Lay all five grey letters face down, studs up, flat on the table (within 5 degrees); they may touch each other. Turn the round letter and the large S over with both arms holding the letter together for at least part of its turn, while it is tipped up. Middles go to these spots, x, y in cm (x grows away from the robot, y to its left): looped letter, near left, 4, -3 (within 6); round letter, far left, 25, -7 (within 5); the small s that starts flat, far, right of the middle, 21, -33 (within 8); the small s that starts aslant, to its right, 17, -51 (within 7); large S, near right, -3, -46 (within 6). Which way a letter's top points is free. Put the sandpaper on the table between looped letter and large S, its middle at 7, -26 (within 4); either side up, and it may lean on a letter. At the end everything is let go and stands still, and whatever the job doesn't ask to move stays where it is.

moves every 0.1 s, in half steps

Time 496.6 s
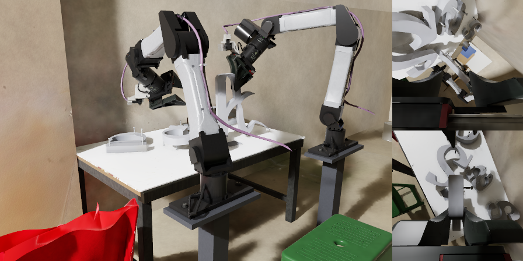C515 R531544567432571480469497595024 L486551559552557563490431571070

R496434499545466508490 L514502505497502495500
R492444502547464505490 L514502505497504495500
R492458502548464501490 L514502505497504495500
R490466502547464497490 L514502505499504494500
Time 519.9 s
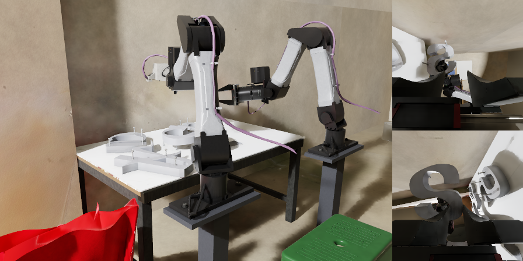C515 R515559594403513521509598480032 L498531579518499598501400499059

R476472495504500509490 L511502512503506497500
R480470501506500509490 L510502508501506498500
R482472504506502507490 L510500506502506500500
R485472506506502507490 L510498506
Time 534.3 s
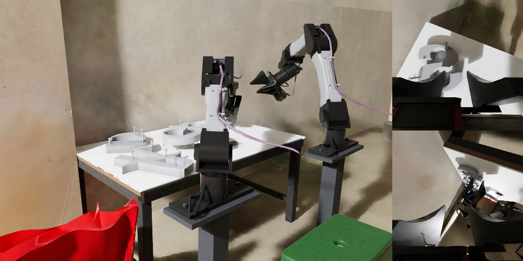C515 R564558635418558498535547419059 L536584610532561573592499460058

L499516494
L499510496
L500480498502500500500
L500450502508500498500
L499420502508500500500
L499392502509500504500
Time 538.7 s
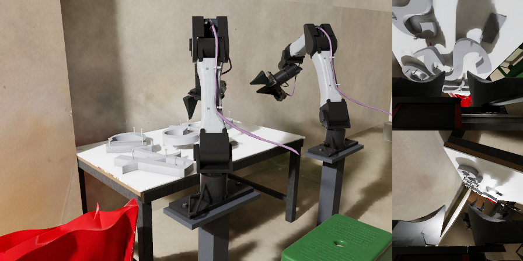C515 R564558635418558498535547419059 L504568548501599514584507447058

L495496495
L495496497
L498496499
L498496499
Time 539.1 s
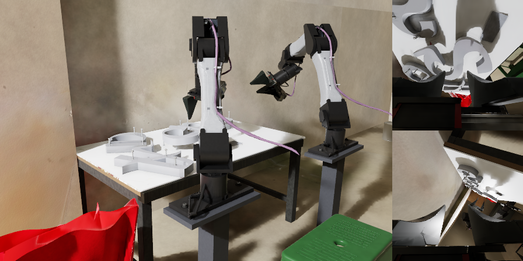C515 R564558635418558498535547419059 L504568548500599514584507446058

L498496499
L498496500
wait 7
R492500494500498500500 L500520498494500501500
R482500486500494500500 L497544497488500501500
R476500479498492500500 L499562494482500500500
R471500474500490500500 L500578492477500499500
R466500469500488500500 L500572492479500499500
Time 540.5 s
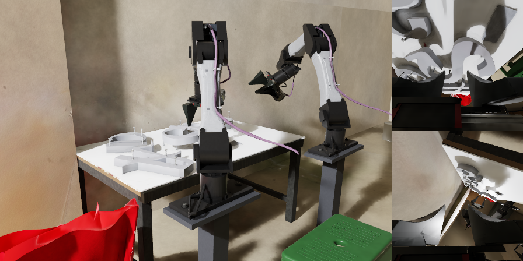C515 R562558634418558496537546419059 L504576547500600506584503446058

R465500467500488500500 L499558494484500500500
R468496469500488500500 L499542496490500500500
R470494468502488501500 L500536498492500500500
R470494468502488501500 L500526498492500500500
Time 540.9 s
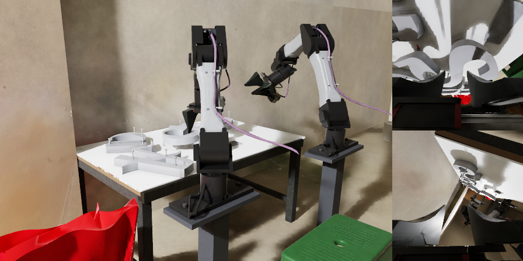C515 R557559630419558491541545420059 L504580547500600501584501446058

R468494469504486501500 L501524496492500500500
R468490469504486501500 L500520502
R468490469506486501500 L499516504
R468490471507486503500 L499514504
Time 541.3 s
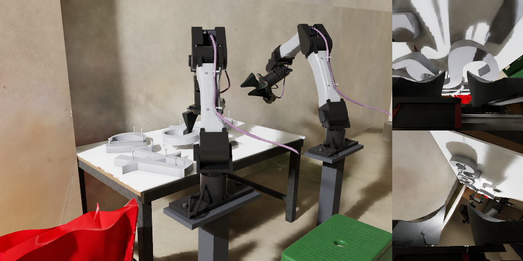C515 R553559626420558486545544422059 L504582546500600500584500446058

R468490471507486503500 L499514504
R468490471507486503500 L501512504
R468490471507486503500 L500506502
R468490471507486503500 L500500502502500500460
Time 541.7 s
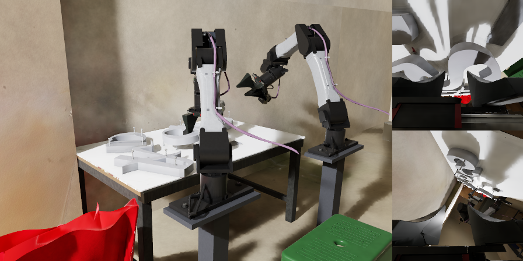C515 R548559622420558482549544425059 L504583546500600498584499446050

R468490471507486503500 L500498502502500500460
R468490471507486503500 L500498500500500500478
R469490472507486503500 L500498500500500500485
R469490472507486503500 L500498502502500500485
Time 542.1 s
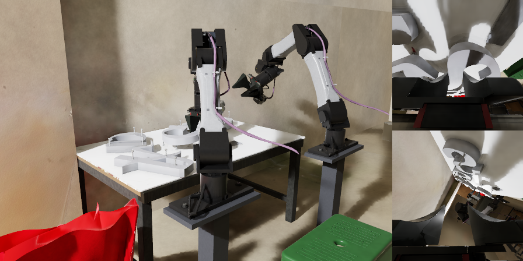C515 R544559618422558477553544428059 L504583546500600498584499446034

R469492474507486503500 L500498502502500500485
R469492474507486503500
R469490474507486503500
R470490476507486503500 L501468504508500500490
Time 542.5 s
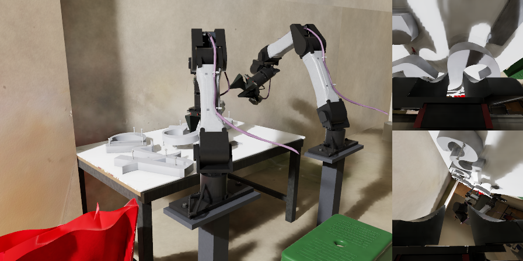C515 R540559614423558473557543430059 L504583546500600498584499446034

R468492477507488504500 L500438508516500500490
R476494485507490504500 L500438510519500502490
R477494483507490503500 L502422516534498494490
R475496481507490503500 L504414518545496489490
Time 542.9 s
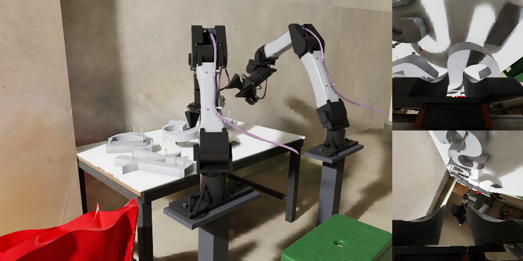C515 R537558611424557470560544433059 L503579548500600507584504447034

R470496476507488503500 L510414514549496482490
R467496475505486503500 L518420514548496476490
R469496474505488503500 L527430518547496472490
R470496476507488503500 L534434521545498471490
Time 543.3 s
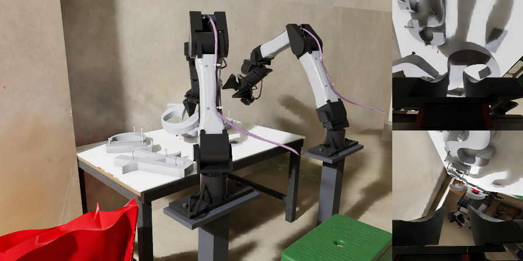C515 R533558606426557466563544436059 L503569553508594534586511451034

R471496474505488503500 L538434522544498469490
R471496474505488503500 L541428527546498469490
R471496474505488503500 L544424531548498468490
R471496474505488503500 L546424530546498469490
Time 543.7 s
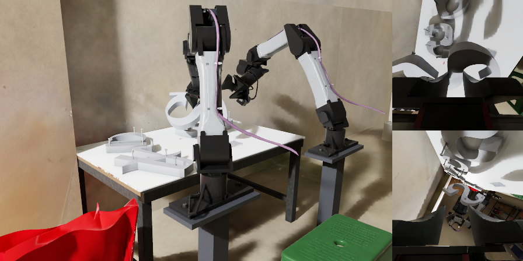C515 R529558602428557462567544440059 L506560561517580558589514456034

R471496472505488503500 L548424530544498469490
R473496472505490503500 L548426530544498469490
R473496472505490503500 L550424529546498469490
R475496473505490503500 L554426526544500469490
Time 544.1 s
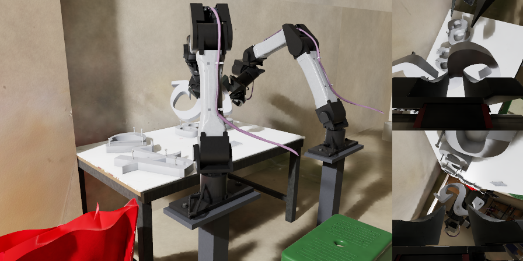C515 R526558597429557458569545444059 L510552569522559578592514463034

R483496479502492501500 L545444508527502475490
R483496481503494503500 L546448503523504476490
R483496481503494503500 L545446508528504479490
R483496479502492501500 L545440510530506480490
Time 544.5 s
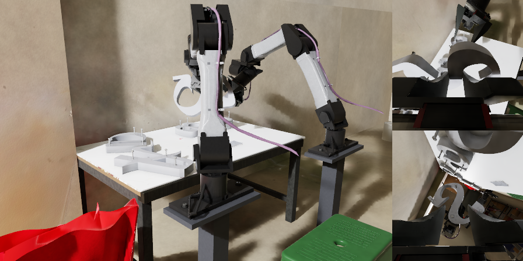C515 R524558595430557457571545446059 L512547574525545586594511467034

R485496481502494501500 L541450499521506483490
R488496484502494501500 L538452495519506485490
R489498486 L534452496520506487490
R489496486 L534450496520506489490
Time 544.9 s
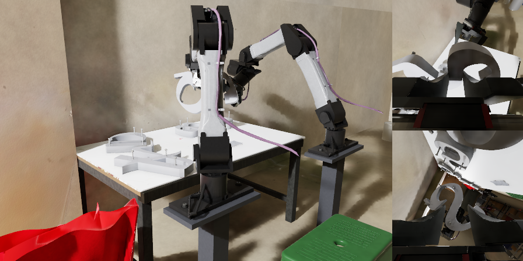C515 R523558593431557455572545447059 L514544576526536590595509469034

R489496486 L534452496518506490490
R489498486502496501500 L534454494518506490490
R490498486 L532456495518506490490
R490498486502494501500 L532462495516506490490
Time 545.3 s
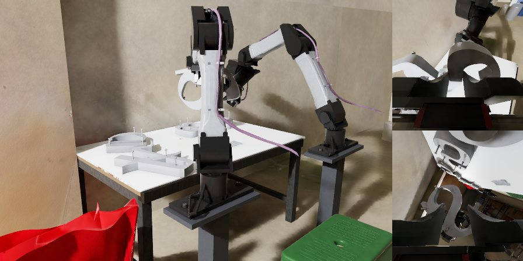C515 R522558592432557455572545448059 L515541578526528592595508470034

R493498489 L529466491513506493490
R494498491 L528474487507506494490
R495498495 L523478486505506495490
R495498495 L522476487505506497490
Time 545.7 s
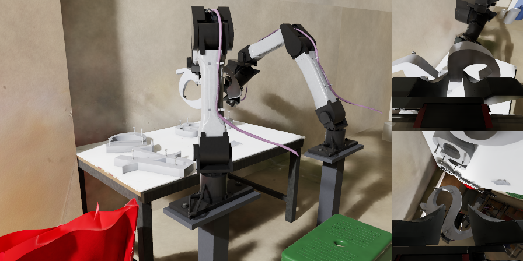C515 R521558591432557454573545448059 L516540578527526593595507470034

R494498493 L522476487505506497490
R495498495 L522476487505506497490
R495498497 L520474489506506499490
R498498500 L515472492508506498490
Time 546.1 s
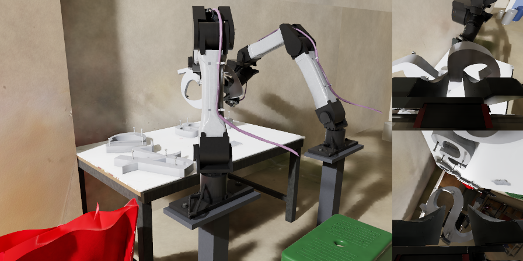C515 R521558590432557454573546450059 L518539577529525593595507469034

L507480496506504499490
L503494497
L500506500
L500508500
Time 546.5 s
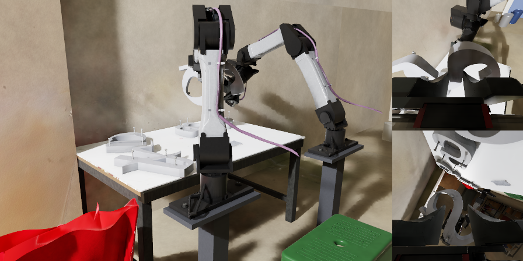C515 R521558590432557454573547450059 L519537576530522593594507468034

L498504500
L498504500
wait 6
R486500477500494500500 L504504501
R477500456500488500500 L506504501499500504490
R477500454500488500500 L508504500
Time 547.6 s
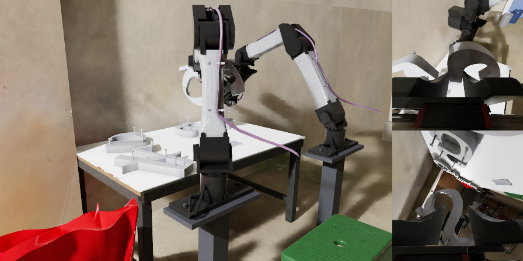C515 R519558586434557451575547453059 L519537576530523593594507467034

R480500458500488500500 L506504501
R486500466500492500500 L502504501
R487500470500492500500
R491500480
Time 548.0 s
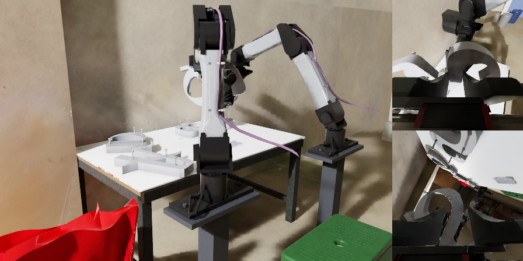C515 R516558580437557447578547458059 L520537576531523592594507467034

R492500483500496500500
R494500485
R494500483500496500500
R493500481
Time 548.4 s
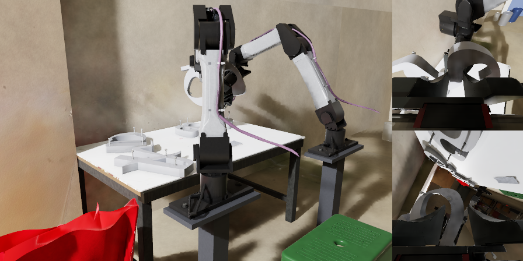C515 R515558578439557446579547460059 L520537576531523592594508467034

R495500487
R497500486500498498500
R497500486498498499500
R497500486
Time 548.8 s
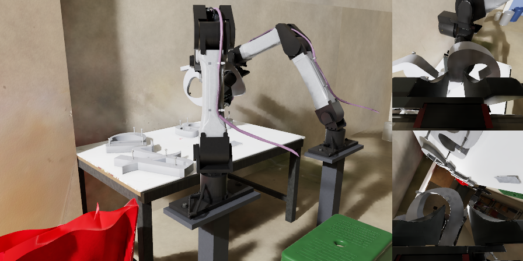C515 R514558575440557444580547462059 L520537576530523592594508467034

R498500490
R501500496
hold
hold
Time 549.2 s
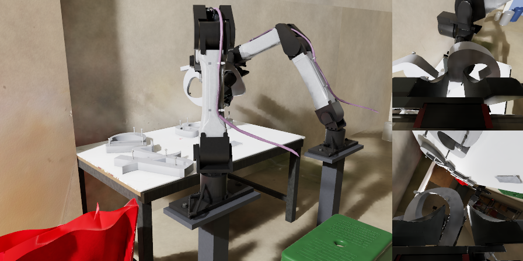C515 R514558575440557444580547462059 L520537576530523592594508467034

R501500498498500499460
R501500498498500499460
R501500498500500498460
R500500498500500498465
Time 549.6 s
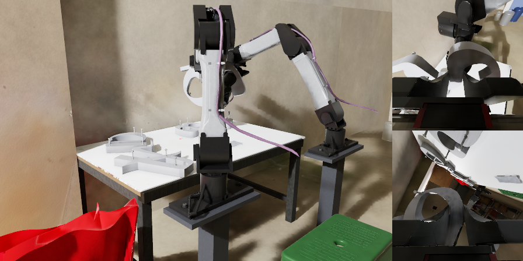C515 R514558575440557444580547462036 L520537576530523592594508467034

R500500498498500499465
R500500500500500498465
hold
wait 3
R502500508516500496490 L500498500517500494490
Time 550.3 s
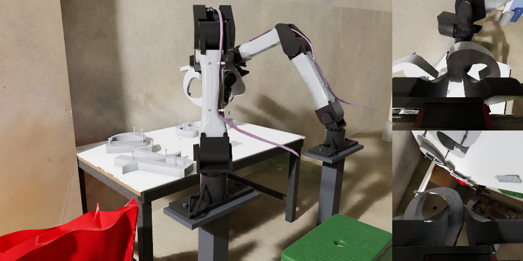C515 R514558575440557444580547463036 L520537576530522593594508468034

R504500518531500491490 L500496498531500491490
R507502521544502486490 L501500494539502484490
R510506524551502482490 L501504494539502481490
R512502526557504478490 L502504491538504479490
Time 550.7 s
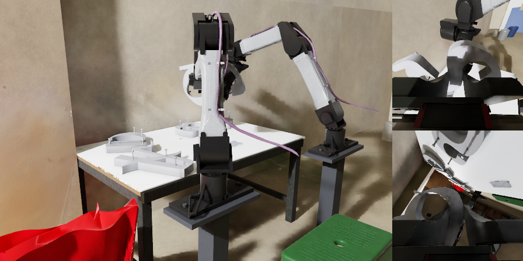C515 R514558579443569455582549471036 L519537576530497595595511471034

R512500526558504478490 L502502491538504479490
R510500518543504484490 L503504493523504484490
R509502510528502487490 L503504495507504488490
R507502503517502492490 L503504495498504492525
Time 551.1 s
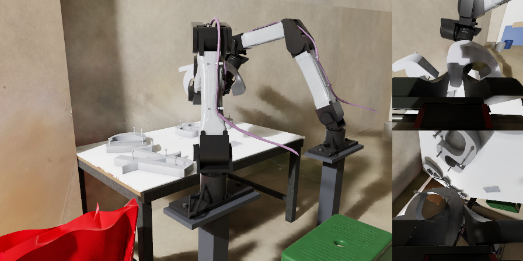C515 R515558581448579467586547478036 L519537575530482594595509472037

R504498501515500494490 L501502496501504496525
R502496500512500497490 L501504496499502496518
R503490503508502500490 L501508496
R503486505505502503490 L501510496
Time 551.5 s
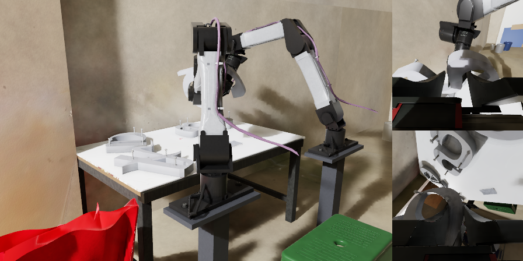C515 R516560581452583471587544480036 L519536575530480593595508471058

R502484501 L501510496
R514482525503508505490 L501510496
R525486552501514504490 L501510496
R537492571500520502490 L501510498
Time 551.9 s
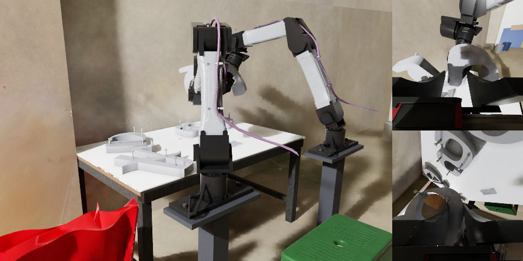C515 R517558585449582474586546478036 L519536575530481593595507471058

R545500586498524500490 L500506498
R546500582498524500490 L500504498
R539502561514516497490 L495492489
R533502544527510494490 L489478480
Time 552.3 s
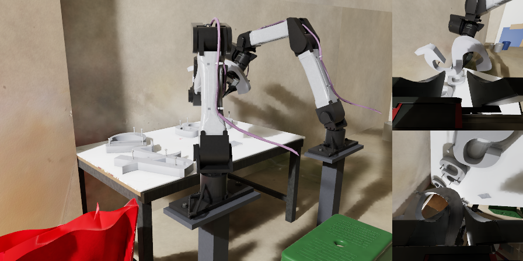C515 R524558598447583483583546468036 L520538574531483594595507470058

R534502529538506489490 L485462473502498501500
R540504521544504487490 L478440468506496501500
R547512516548502485490 L478436468508494500500
R550518511549500480490 L479444470506494501500
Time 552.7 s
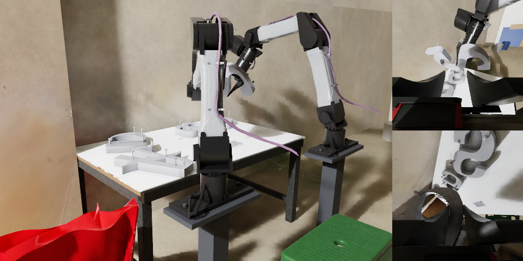C515 R530557601450586505583550476036 L518533570530483594595507471058

R555524506548500478490 L479454472504494501500
R557526505550502478490 L478458474504494501500
R563528504550502478490 L478458474504494501500
R564528503550504478490 L480460476
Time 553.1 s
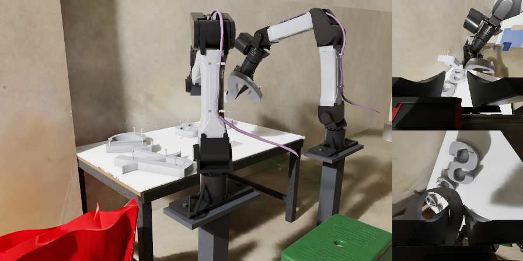C515 R538559600456585527586549488036 L516528566528483594596507473058

R566530501550504476490 L480462478
R566532501550504476490 L483462479
R564532501549504474490 L485466479
R566534501549506474490 L485468481504496501500
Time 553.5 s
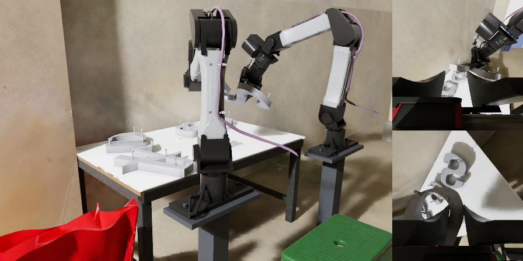C515 R546562598461578549589545499036 L514525563527483595596507474058

R562534502551508473490 L488470482
R562536502551508473490 L486474485
R557536505551510473490 L486476485
R557538507551512472490 L487476487
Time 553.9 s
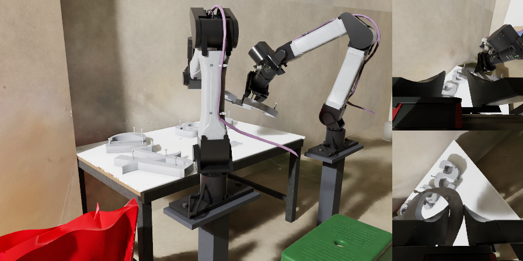C515 R552566596466565568592539509036 L513523562527482595596507474058

R551538508551512472490 L489478488
R547538509551514472490 L489478488
R542540513536512471490 L489482490
R540540513522512470490 L492484492
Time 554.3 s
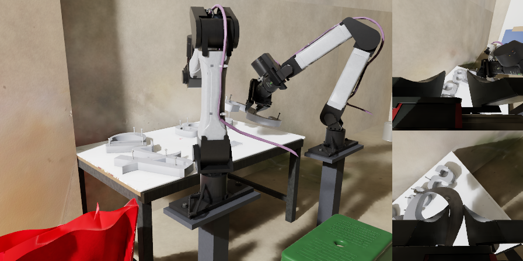C515 R556570595472551581595530514036 L512521561527482595596507474058

R532536515512510472490 L492486494
R523538509507506476490 L492486494
R518538508505504478490 L492486494
R518536506506504480490 L492486494
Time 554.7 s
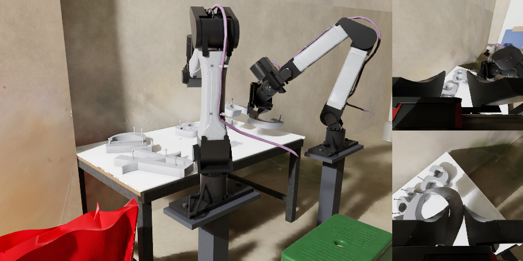C515 R558573596477551583596523513036 L512521560526482595596508475058

R517536504504504481490 L495486495
R517536502503504479490 L497492497500498500500
R515532505504504481490
R515526505503504485490
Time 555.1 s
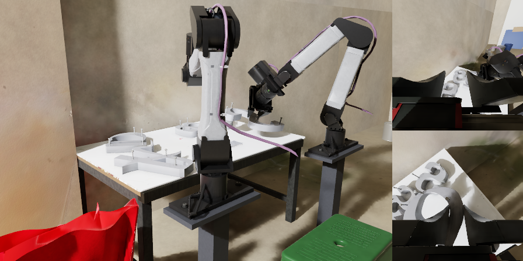C515 R558576596479552583597519513036 L512520560526482595597508475058

R514520505503504487490
R514518505503504487490
R514518505503504487490
R514518505504504489490
R514516505504502489490
